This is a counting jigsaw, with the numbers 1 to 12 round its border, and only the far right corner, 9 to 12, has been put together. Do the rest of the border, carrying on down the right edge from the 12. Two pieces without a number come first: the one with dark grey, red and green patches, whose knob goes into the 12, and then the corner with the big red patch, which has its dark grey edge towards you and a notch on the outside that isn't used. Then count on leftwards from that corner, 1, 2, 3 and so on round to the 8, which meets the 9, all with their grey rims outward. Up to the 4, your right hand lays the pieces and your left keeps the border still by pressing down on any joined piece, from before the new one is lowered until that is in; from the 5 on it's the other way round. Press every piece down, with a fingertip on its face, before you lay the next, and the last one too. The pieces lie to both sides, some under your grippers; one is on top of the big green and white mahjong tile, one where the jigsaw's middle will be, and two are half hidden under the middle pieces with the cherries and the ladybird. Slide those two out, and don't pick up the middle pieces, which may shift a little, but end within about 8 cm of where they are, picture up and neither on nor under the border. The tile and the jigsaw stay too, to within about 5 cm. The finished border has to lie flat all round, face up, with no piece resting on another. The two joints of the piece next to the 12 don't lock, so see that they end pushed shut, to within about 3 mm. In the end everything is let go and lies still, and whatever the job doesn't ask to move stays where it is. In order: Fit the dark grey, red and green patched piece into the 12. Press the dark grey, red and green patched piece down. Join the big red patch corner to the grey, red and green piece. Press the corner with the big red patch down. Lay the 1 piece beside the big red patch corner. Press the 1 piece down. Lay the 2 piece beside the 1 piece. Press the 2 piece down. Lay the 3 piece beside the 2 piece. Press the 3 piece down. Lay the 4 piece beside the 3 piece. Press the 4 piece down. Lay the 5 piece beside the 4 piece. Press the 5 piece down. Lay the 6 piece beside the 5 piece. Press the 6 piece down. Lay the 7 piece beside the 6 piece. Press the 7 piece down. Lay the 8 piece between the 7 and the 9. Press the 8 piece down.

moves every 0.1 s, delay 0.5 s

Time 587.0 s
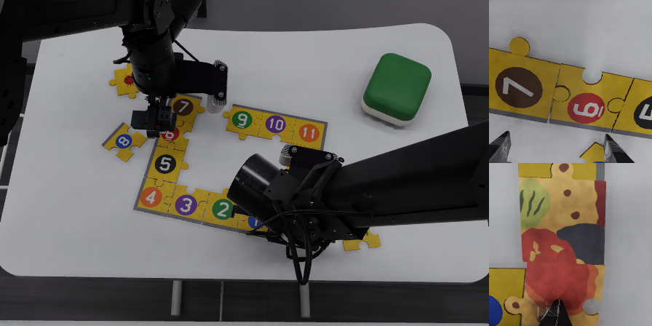C565 R527677307503596529598503480000 L477672350499600497507497400064

R508509493496501499500 L495493504502432499500
R508509493496501499500 L495494503502432498500
R508509492496501499500 L495494503503432498500
R507509492496501498500 L495494503503433499500
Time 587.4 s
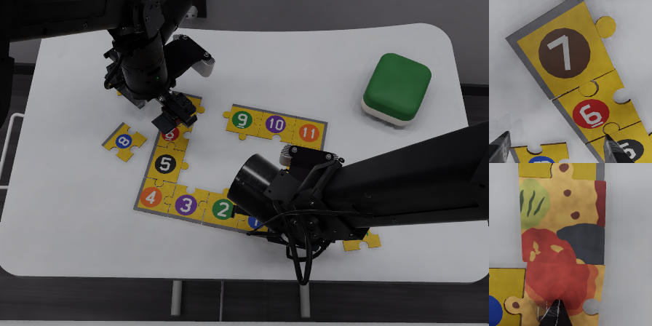C565 R527677307503596529598503480000 L474672348499600498578499437064

R507509492496501498500 L495494504503433499500
R508509492496501498500 L494494504502432499500
R508509493496501499500 L494494504502432499500
R508509493496501499500 L494494503503432499500
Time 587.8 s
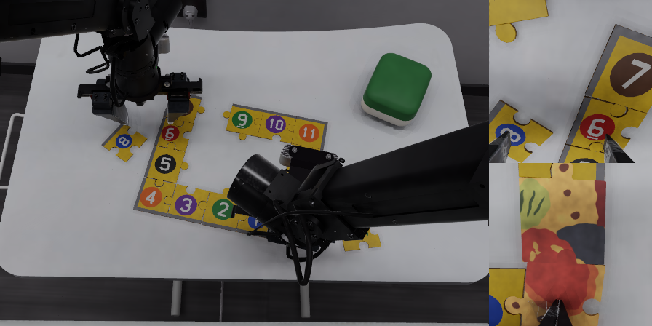C565 R527677307503596529598503480000 L471672347499600497599501514064

R507509492496500499500 L494494502503433499500
R507509492496501498500 L494494503502433499500
R507509492496501498500 L494494504502433499500
R508509492496501498500 L494495503502437499500
